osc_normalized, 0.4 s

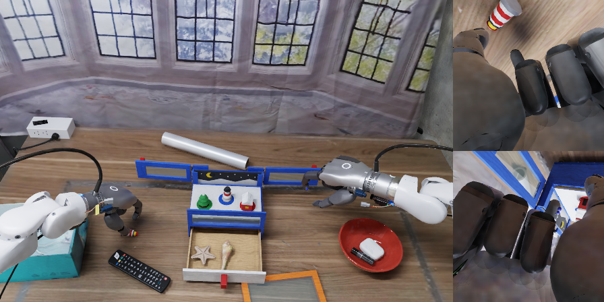R 606 -216 152, 23 34 -91, -80 -47 -37, 34, tips -50 -139 237, -46 -183 236, -17 -140 136, 2 -141 135, 18 -144 125. L 573 265 56, 3 3 -100, 98 -18 3, 32, tips -60 144 228, -60 186 228, -28 144 137, -6 148 132, 11 151 128. Camera -40 31 918, 72 -2 -69, 0 -100 3

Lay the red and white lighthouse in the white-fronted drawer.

[0.000, 0.000, 0.000, 0.000, 0.000, 0.000, 0.23, 0.000, 0.000, 0.000, 0.000, 0.000, 0.000, 0.000, 0.000, 0.000, 0.000, 0.000, 0.000, 0.000, 0.000, 0.000, 0.013, 0.037, -0.004, -0.045, 0.044, 0.105, 0.36, 0.000, 0.000, 0.000, 0.000, 0.000, 0.000, 0.000, 0.000, 0.000, 0.000, 0.000, 0.000, 0.000, 0.000, 0.000]
